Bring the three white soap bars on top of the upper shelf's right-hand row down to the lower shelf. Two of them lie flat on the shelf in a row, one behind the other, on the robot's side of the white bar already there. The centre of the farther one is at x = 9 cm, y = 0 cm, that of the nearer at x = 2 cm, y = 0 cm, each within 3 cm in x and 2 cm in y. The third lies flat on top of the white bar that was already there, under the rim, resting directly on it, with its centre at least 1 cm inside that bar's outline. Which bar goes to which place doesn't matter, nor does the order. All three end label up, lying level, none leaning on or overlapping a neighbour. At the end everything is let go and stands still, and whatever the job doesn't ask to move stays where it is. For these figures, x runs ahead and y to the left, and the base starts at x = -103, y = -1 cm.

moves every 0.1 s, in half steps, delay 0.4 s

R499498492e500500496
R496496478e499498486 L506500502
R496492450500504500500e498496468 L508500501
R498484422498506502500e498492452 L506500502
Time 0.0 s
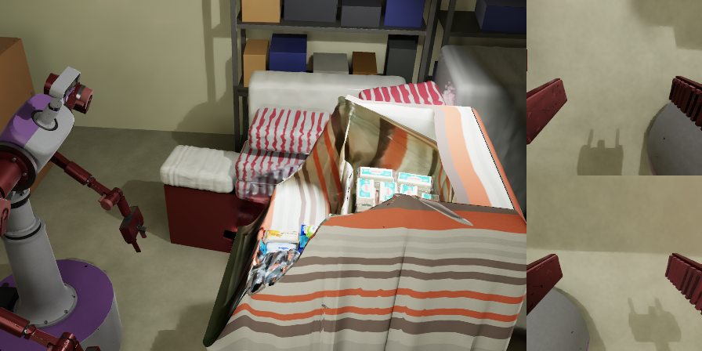C535 R351955558522597499489501401092e252839561 L351953758524597498491500400092e255831771 E500526

R498474396496506502500e499488436
R502462373496508500500e498480420
R507448357496508498500e499472408
R512430343494506498500e500462398
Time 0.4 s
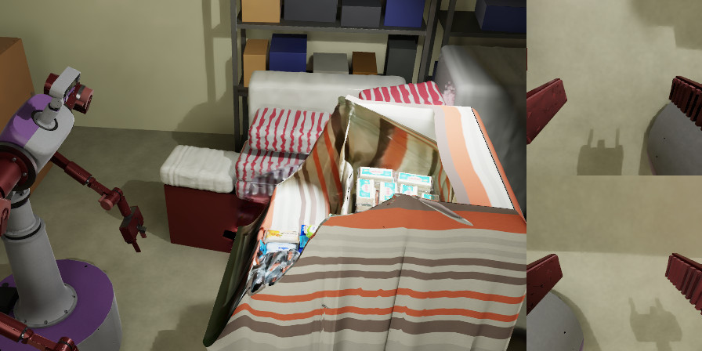C535 R350953547521598497488500401092e253837553 L351953758524597498491500400092e255831771 E500526

R517410334494506498500e504450389
R527388331494506496500e507438383
R536366335494504494500e509424381
R544344344495500492500e513410381
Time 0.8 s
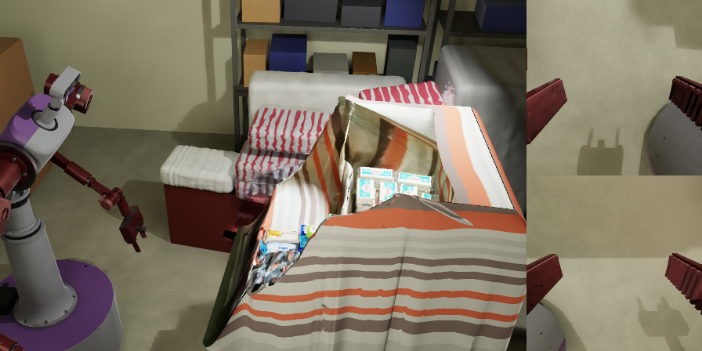C535 R353941516522597492483496402092e253831534 L351953758524597498491500400092e255831771 E500526

R551324360495496492500e517396384
R557304377493494492500e524382390
R563290403493492492500e528370400
R567280433495488492500e533358411
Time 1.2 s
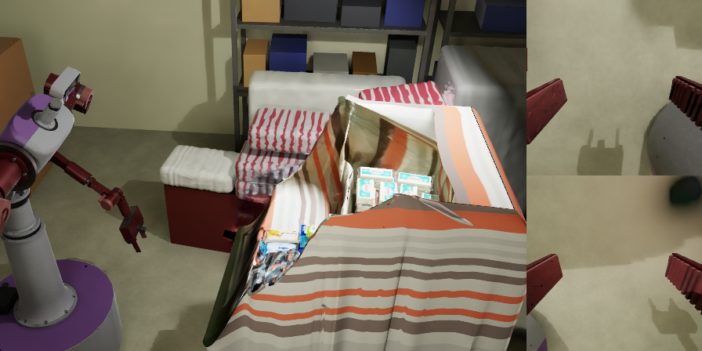C535 R360912480525596487480492402092e256814509 L351953758524597498491500400092e255831771 E500526

R569272461496484494500e536348425
R566270493496480496500e542342441
R562274523496478498500e543338459
R554286552494476500500e546336474
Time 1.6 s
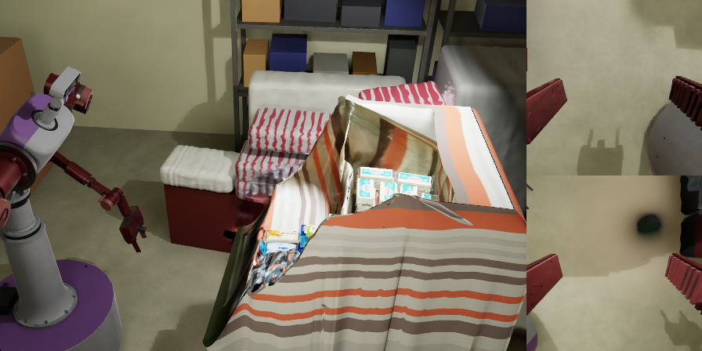C535 R374866458532594484486488402092e261786488 L351953758524597498491500400092e255831771 E500526

R546302581494472504500e548344492
R538312599494472506500e547344508
R527336616495470508500e548348522
R514358627493470513500e545358537
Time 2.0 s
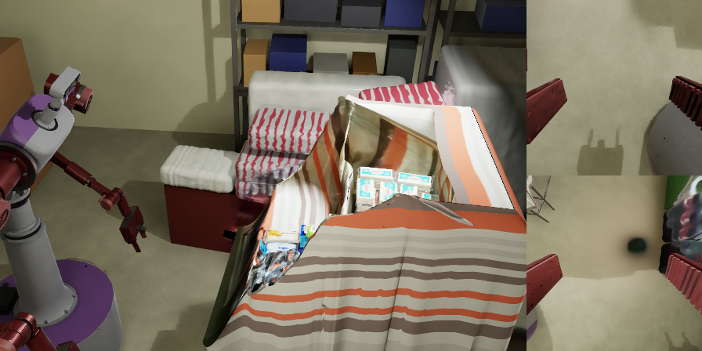C535 R387817462535593486503484401092e270752478 L351953758524597498491500400092e255831771 E500526

R502376632493472515500e544368547
R492398633493474515500e540382555
R486416629493476515500e537394559
R481434622495478516500e535408562
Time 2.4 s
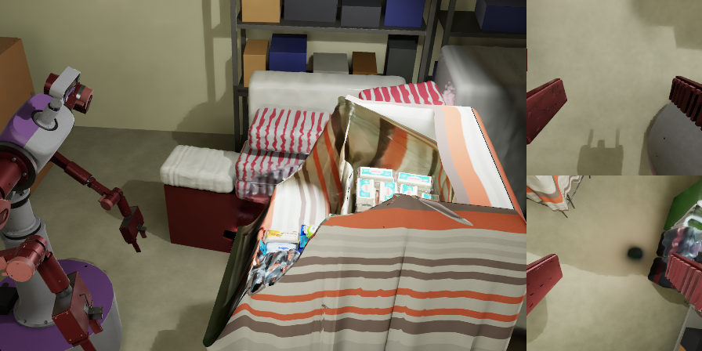C535 R393784483532594489523481405092e279723481 L351953758524597498491500400092e255831771 E500526

R476450612495480516500e533422560
R475462596493482517500e528436556
R476474580495486514500e524448548
R479482564497490510500e515462539
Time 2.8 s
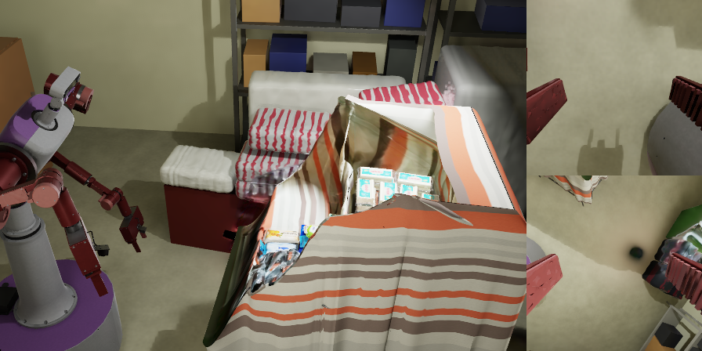C535 R390761514522597489545480413092e288696494 L351953758524597498491500400092e255831771 E500526

R484488547499492508500e512474527
R490496527500494506500e507486516
R497500510e502496504
hold
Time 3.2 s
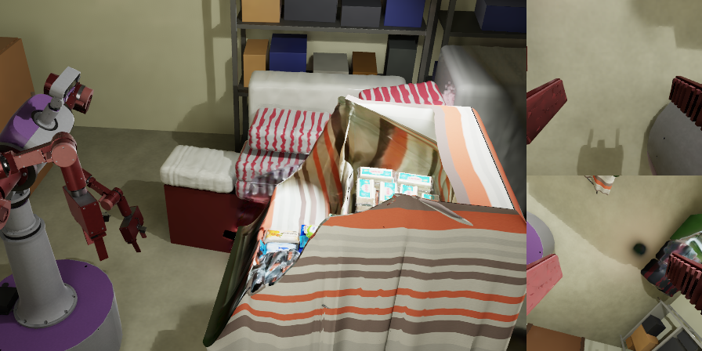C535 R385755531513598486556481419092e293684504 L351953759524597498491500400092e255831771 E500526

hold
hold
hold
B504498506
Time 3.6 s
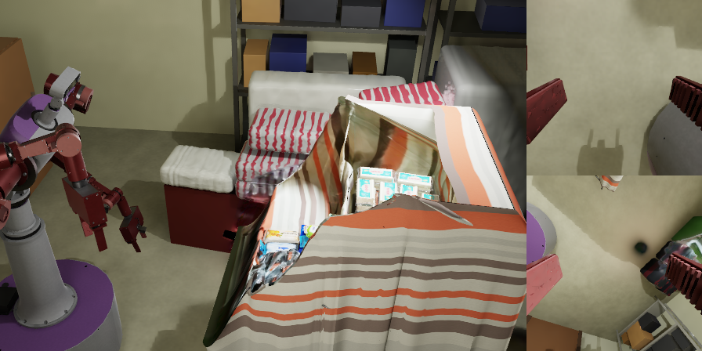C535 R384754535511598486559482421092e296681507 L351953759524597498491500400092e255831771 E500526

B509497511
B514495515
B517494518
B519493519
B519493519
B519493519
B519493519
B519493519
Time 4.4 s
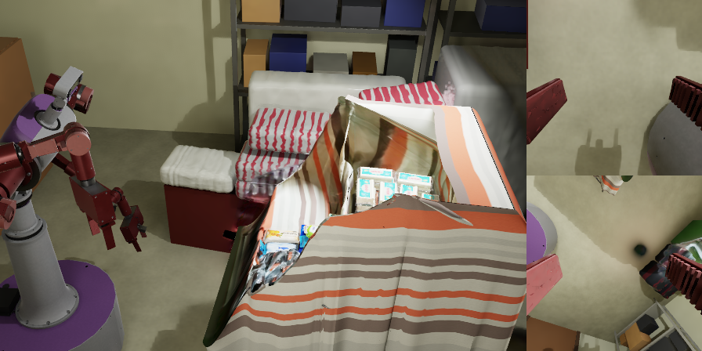C535 R389754537511598486561482423092e301681507 L351953760524597499493500400092e255831770 E500526

B519493519
B519492519
B519492519
B519492519
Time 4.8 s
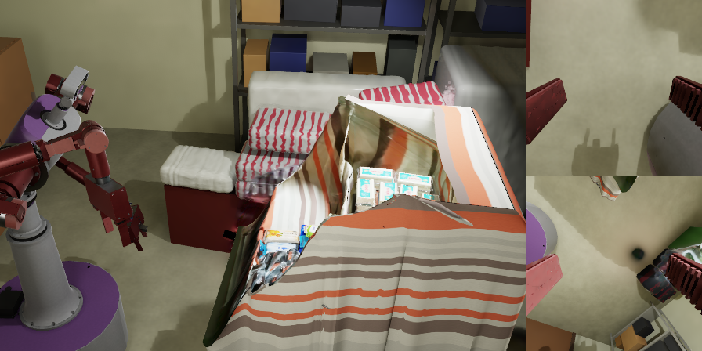C535 R400754540512598487564482425092e312681506 L353953761524597500498500400092e256831767 E500526

B519493519
B519493519
B519493519
B519493519
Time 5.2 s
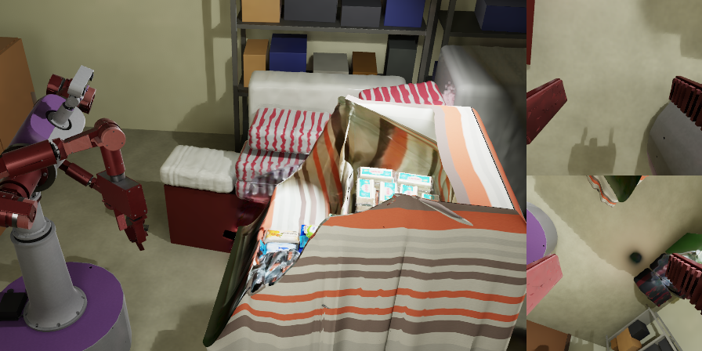C535 R409754543512598487566482427092e323681506 L354953762524597501501500400092e257831765 E500526

B519492519
B519492519
B519492519
B519492519
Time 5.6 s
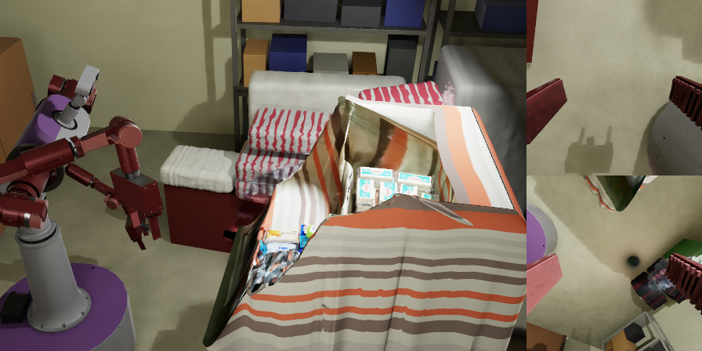C535 R416754546512598487569482429092e332681506 L355953763524597501504500400092e258831763 E500526

B519493519
B519493519
B519493519
B519492519
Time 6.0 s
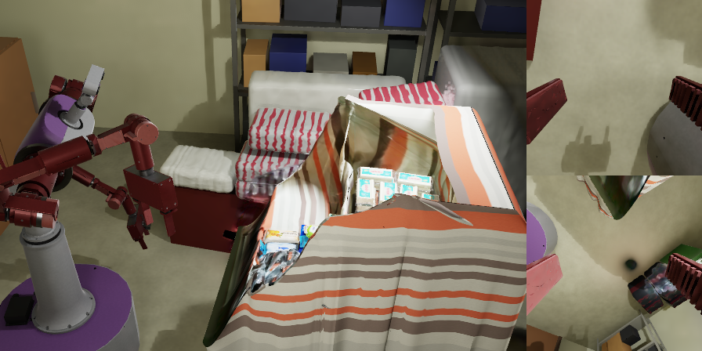C535 R426754550513598488571482432092e343681507 L356953764524597502508500400092e259831760 E500526

B519492519
B519492519
B519493519
B518493519
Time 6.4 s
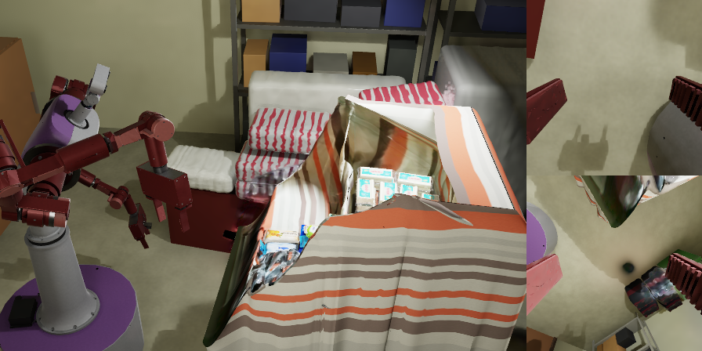C535 R435754554513598488574482435092e354681508 L357953766524597503512500401092e260831758 E500526

B518493519
B518492519
B519492519
B519492519
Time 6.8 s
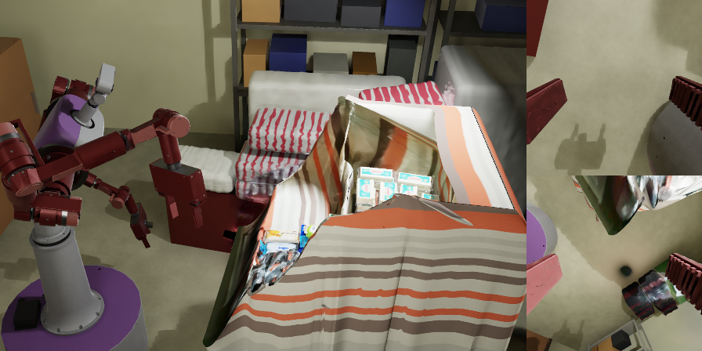C535 R444754558514598489576482438092e364681509 L358953767523597504515500401092e262831756 E500526

B519492519
B519492519
B519492520
B519493520
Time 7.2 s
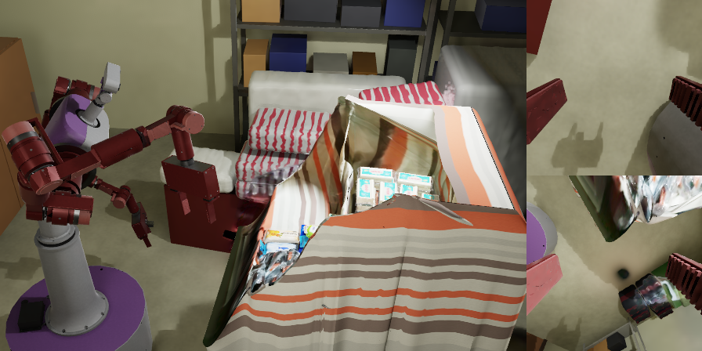C535 R452754562514598489578482440092e374681511 L359953768523597505519500402092e263831754 E500526

B518493520
B518493519
B518493519
B519492519
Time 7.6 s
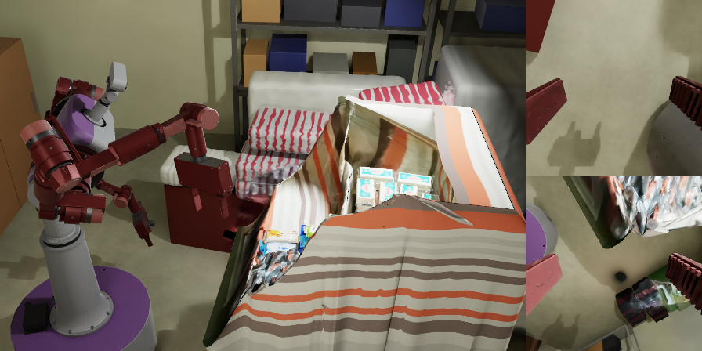C535 R460754567515598490580482443092e384681513 L360953769523597506522500403092e264831751 E500526

B519492519
B519492519
B519493519
B519493519
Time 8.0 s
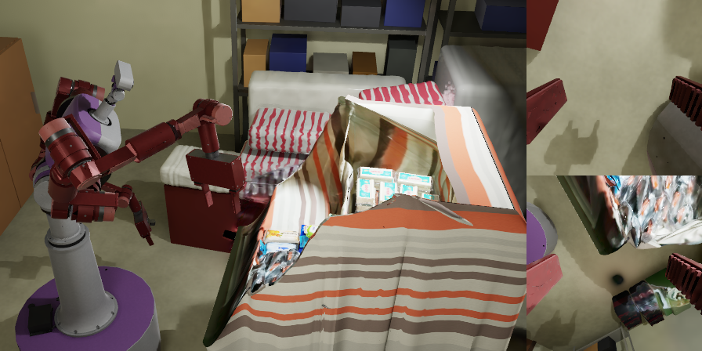C535 R468754572515598490582482446092e394681515 L360953771523597507526500403092e266831749 E500526

B519493519
B519493519
B519493519
B519494519
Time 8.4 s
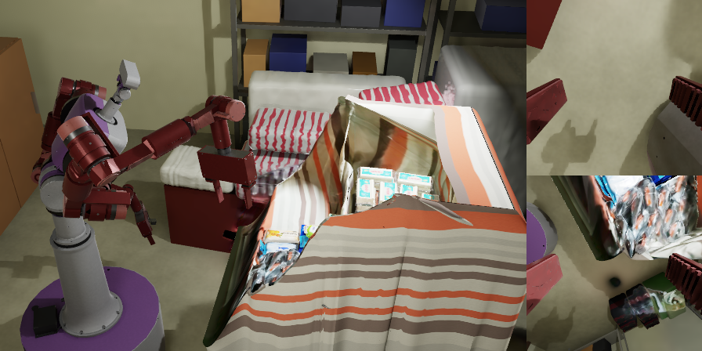C535 R476754577515598491584482449092e404681518 L361953772523597507529500404092e267831747 E500526

B519494519
B519494519
B519494519
B519495519
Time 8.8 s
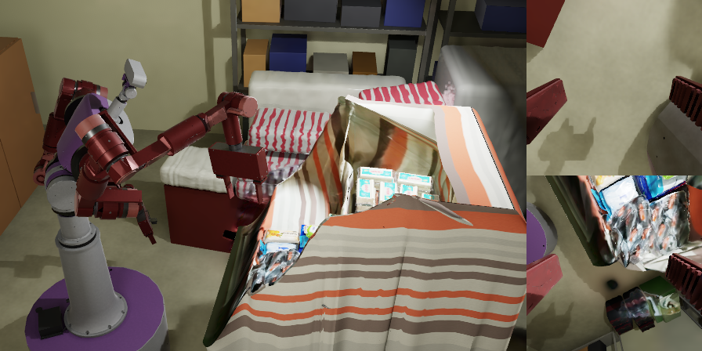C535 R483754583516598491586482452092e414681521 L362953773522597508533500406092e269831745 E500526

B519495519
B520495519
B520495519
B520494519
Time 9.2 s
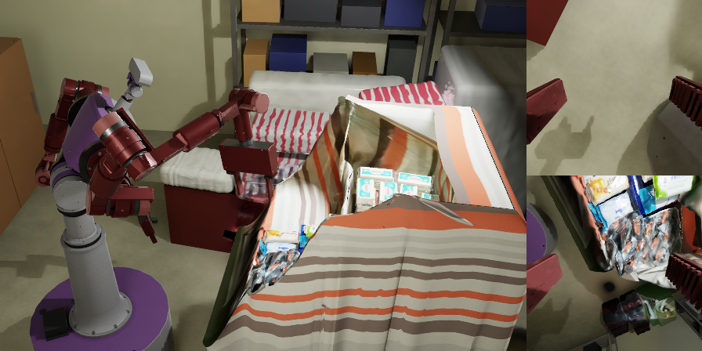C535 R491754589516598492588482455092e423681524 L362953774522597509536500407092e271831743 E500526

B520494519
B519494519
B519494519
B519495519
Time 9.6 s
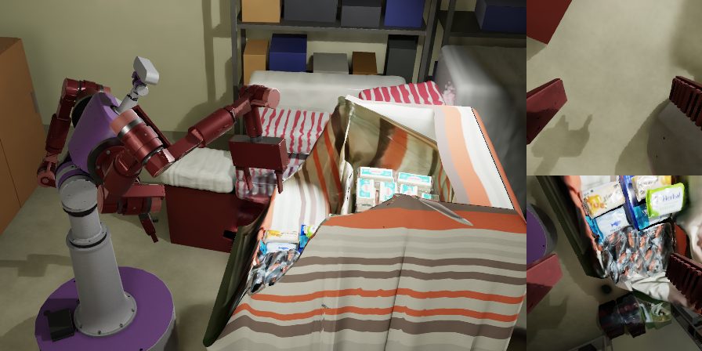C535 R498754595516598493589482459092e433681528 L363953776522597510539500408092e272831741 E500526

B520495519
B520495519
B520494520
B520494520
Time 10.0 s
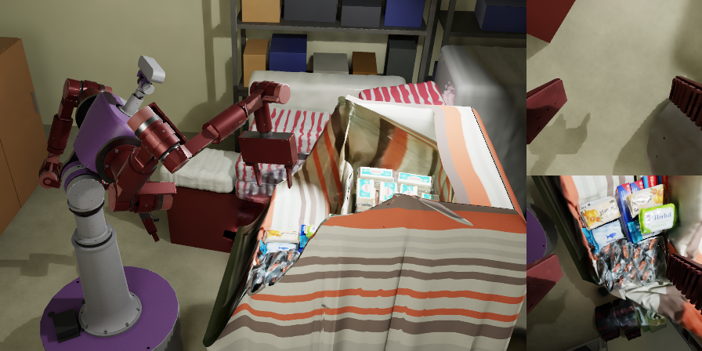C535 R505754601516598493591482462092e442681532 L363953777521597510543500410092e274831740 E500526

B519494519
B519494519
B519494519
B520494519
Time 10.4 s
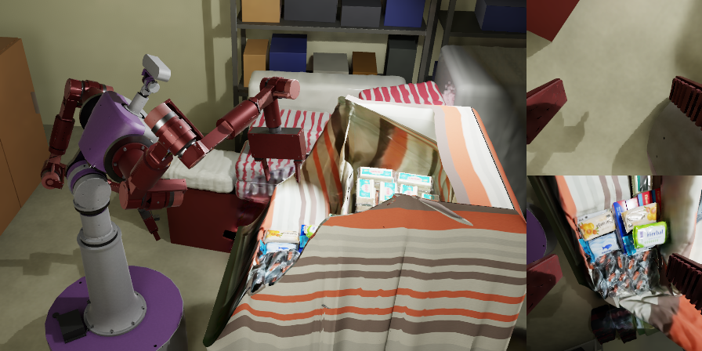C535 R512754608517598494592482465092e451681537 L364953779521597511546500411092e276831738 E500526

B520494519
B520494519
B520495519
B520495519
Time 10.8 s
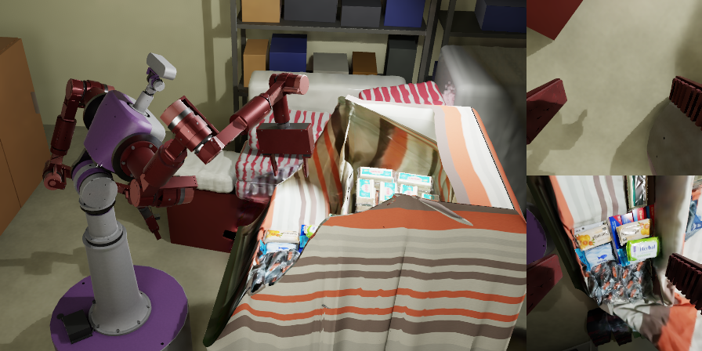C535 R518754615517598494593482468092e460681541 L364953780520597512549500413092e278831736 E500526

B519495519
B519494519
B519494519
B519494519
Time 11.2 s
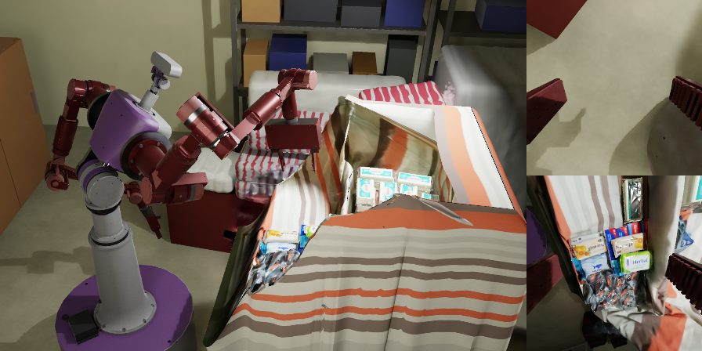C535 R523754621517598495594482471092e468681546 L365953782520597513552500414092e280831735 E500526

B520494519
B520494519
B520494519
B520494520
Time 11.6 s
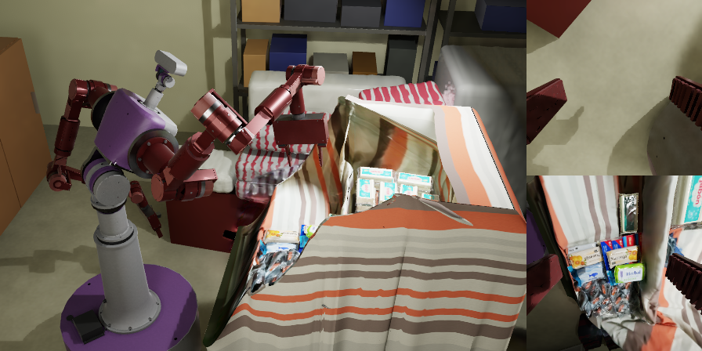C535 R530754630517598496595482475092e478681552 L365953784520597513555500417092e282831734 E500526

B520494519
B520494519
B519494519
B515495514
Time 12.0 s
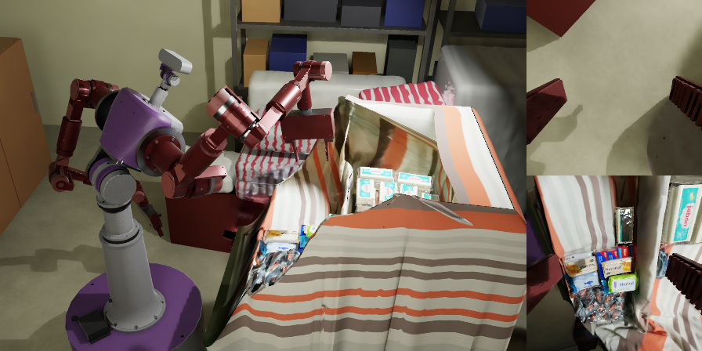C535 R536754637517598496596482479092e486681558 L365953785519597514558500419092e284831732 E500526

B510497509
B506499505
hold
hold
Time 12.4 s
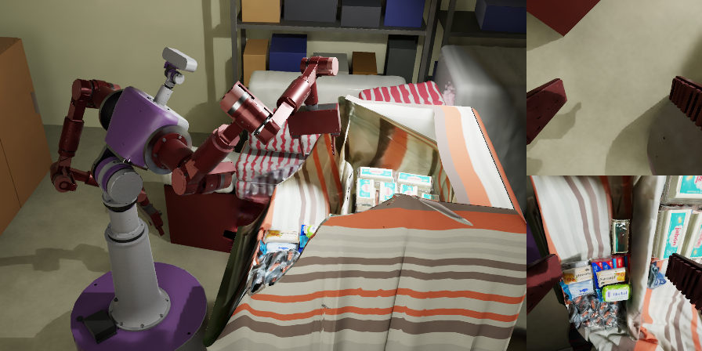C535 R541754645517598497597482482092e494681563 L365953787519597515561500421092e286831731 E500526

hold
hold
hold
E285546
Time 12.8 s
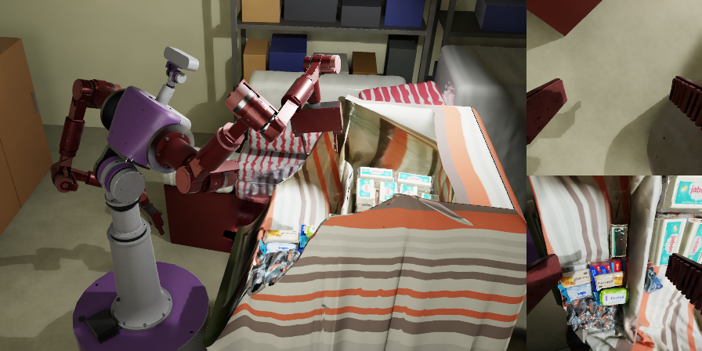C535 R542754647517598497597482483092e496681565 L365953787518597515562500421092e287831731 E498527

E285546
E332516
E402501
E474500
hold
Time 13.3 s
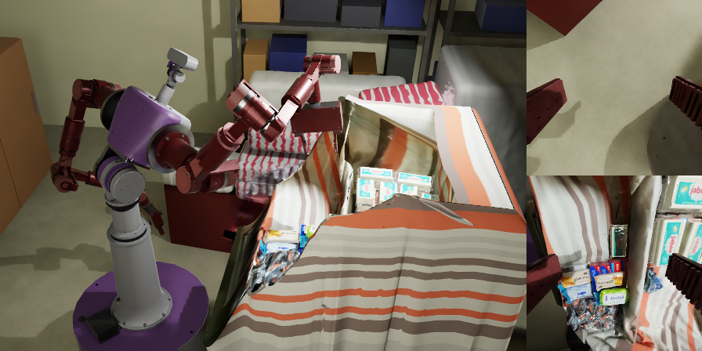C535 R542754647517598497597482483092e496681565 L365953787518597515562500421092e287831731 E482533

hold
R516506501500500502500e510504505
R560526502503498508500e537518512
R607554495505494516500e565536518
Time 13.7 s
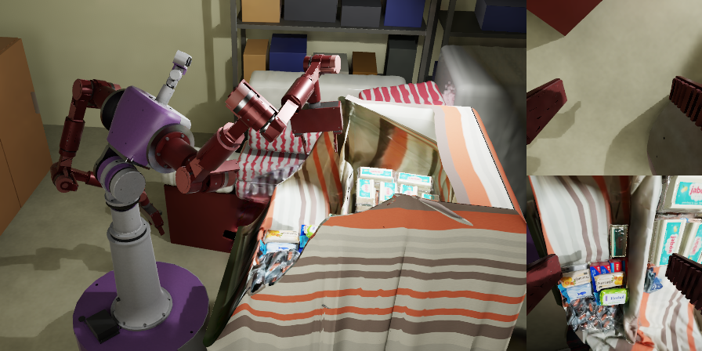C535 R542754647517598497597482483092e497681566 L365953787518597515562500421092e287831731 E457535

R636582474505496520500e581550523
R639600453501498518500e577556521
R616596443499500514500e563552516
R571566456499502510500e538536508
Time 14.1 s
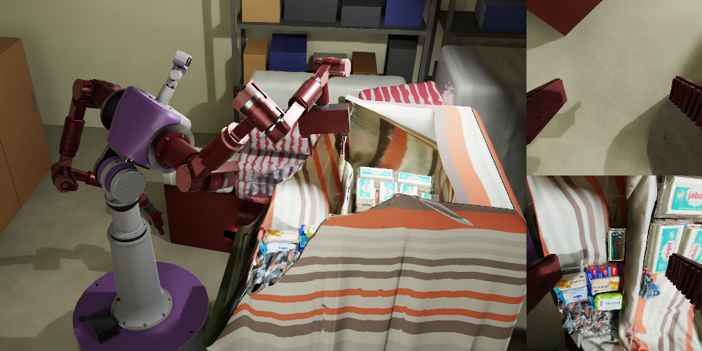C535 R551757647512599500598488485092e502684567 L365953787518597515562500421092e287831731 E457535

R525528482e514514503
R504506496
hold
hold
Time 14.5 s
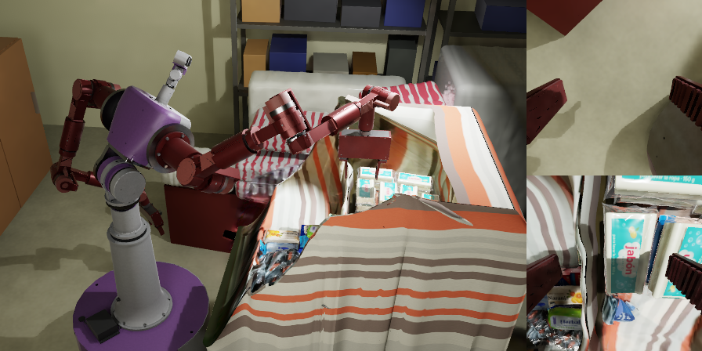C535 R579777637500600500599500487092e516694571 L365953787518597515562500421092e287831731 E457535

hold
R502504498498502498476
R504508498498504498476
R502510500500502500492
R500512500
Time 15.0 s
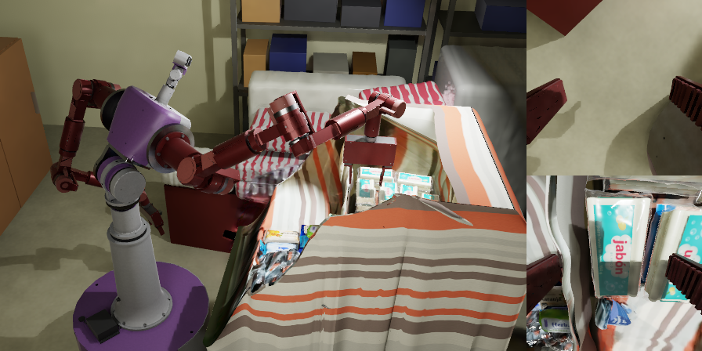C535 R579778636500600500599500486092e517695571 L365953787518597515562500421092e287831731 E457535

R500512500
R500510500
R500518500
R500526500
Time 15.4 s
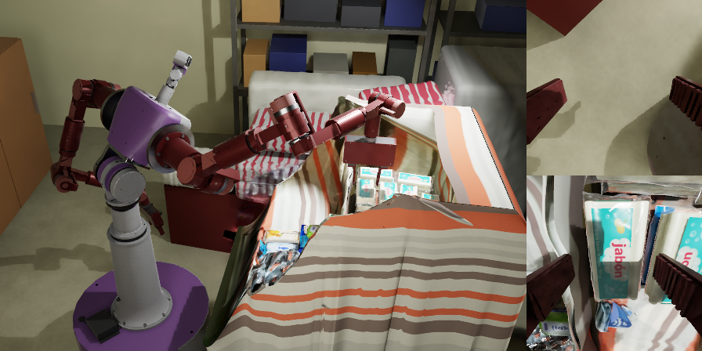C535 R579779637500600501599500485069e518696571 L365953787518597515562500421092e287831731 E457535

R500528498
R500526498
R500518500
R500512500
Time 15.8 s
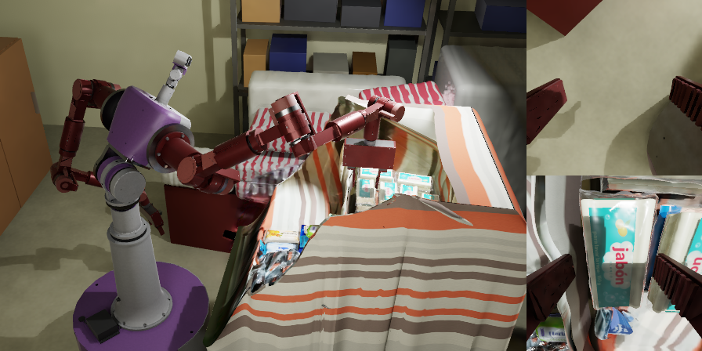C535 R580783637500600501599500485069e518696571 L365953787518597515562500421092e287831731 E457535

R500506500500500500460
R500502500500500500460
R500500500500500500460
R500500500500500500460
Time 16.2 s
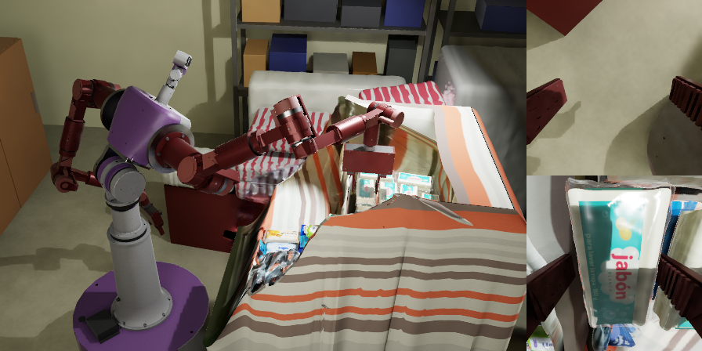C535 R580787637500600501599500485069e519698571 L365953787518597515562500421092e287831731 E457535

R500500500500500500460
R500488500
R500476500
R500472500
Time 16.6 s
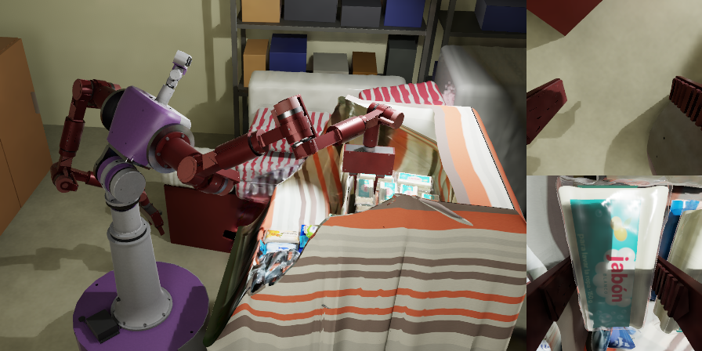C535 R580787637501600501599499485056e519698571 L365953787518597515562500421092e287831731 E457535

R500472500
R502472500
R502472502
R500472502
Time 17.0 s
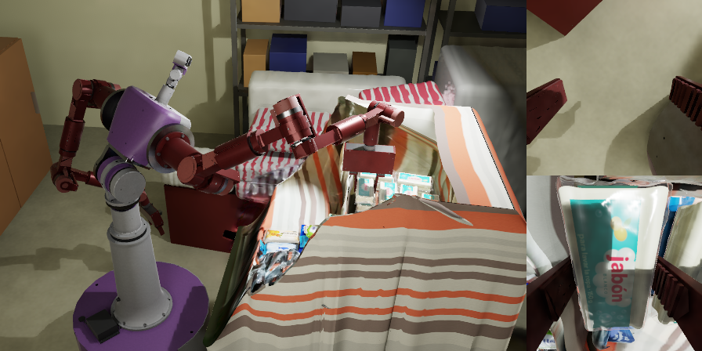C535 R580784636500600500599499485056e518697571 L365953787518597515562500421092e287831731 E457535

R500472500
R500472500
R500472502
R500484502
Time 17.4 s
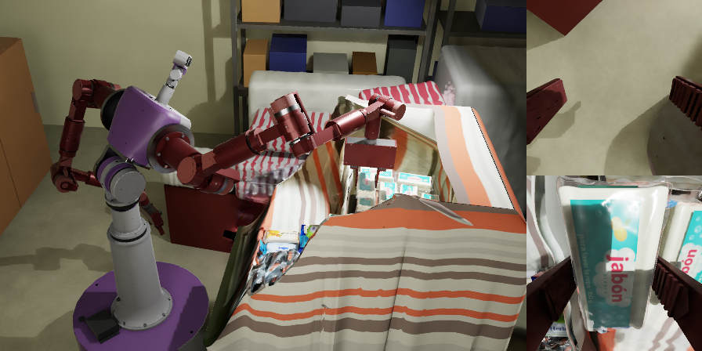C535 R580778636500600500599499485056e517695571 L365953787518597515562500421092e287831731 E457535

hold
hold
hold
R490498503e496498496
